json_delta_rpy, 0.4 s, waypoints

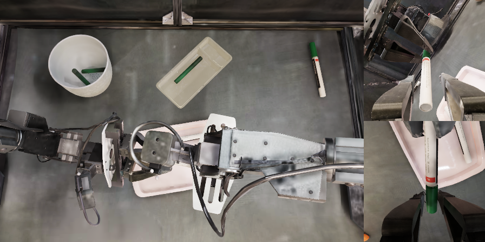R 53 -64 129, 0 3 -100, 98 -20 0, 14. L 65 17 127, -17 -99 1, -57 9 -82, 31. Camera -3 -5 703, 25 -1 -97, 1 -100 1

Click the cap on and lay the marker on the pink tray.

{"right": {"position": {"x": 2.8, "y": -14.4, "z": -26.8}, "rotation": {"roll": -0.2, "pitch": 0.0, "yaw": 5.1}, "grip": 0.00}, "left": {"position": {"x": 2.6, "y": 57.5, "z": 5.8}, "rotation": {"roll": 0.3, "pitch": -0.4, "yaw": 1.9}, "grip": 0.50}}
